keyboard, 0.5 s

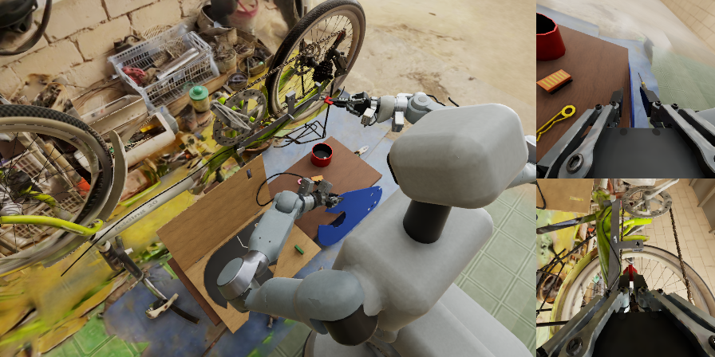R 214 851 870, -99 1 17, -1 -100 0, 7. L 282 1203 693, 74 53 40, 63 -35 -69, 29. Camera 1436, 0 84 55, 100 0 0

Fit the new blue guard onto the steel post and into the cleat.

R> x7 L> d2 f5 s1 x29
